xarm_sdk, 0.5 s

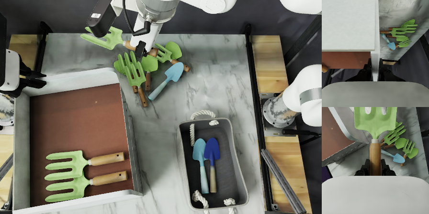R 34 -25 438, 5 21 -98, 95 -31 -2, 21. L -40 244 395, 11 -63 -77, 98 18 0, 11. Camera -333 -72 1007, 34 0 -94, 1 -100 0
right.set_servo_cartesian([34.0, -24.5, 438.3, -179.0, -12.7, 71.9])
right.set_gripper_position(201)
left.set_servo_cartesian([-40.4, 244.5, 395.2, -180.0, 40.0, 100.2])
left.set_gripper_position(107)

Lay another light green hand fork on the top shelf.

right.set_servo_cartesian([-101.1, 24.0, 443.1, -179.8, -15.0, 97.9])
right.set_gripper_position(0)
left.set_servo_cartesian([-40.4, 244.2, 395.5, -179.9, 40.0, 100.2])
left.set_gripper_position(0)
